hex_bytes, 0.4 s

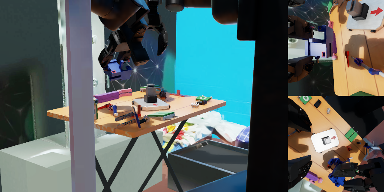R 19 121 1429, -7 91 -40, -100 -7 1, 65. L -118 145 1332, -36 65 67, -83 11 -54, 42. Camera 311, 0 20 98, 100 0 0

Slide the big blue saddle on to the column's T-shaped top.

94980071690F6FB62432C8285B970C8E563C933FFF
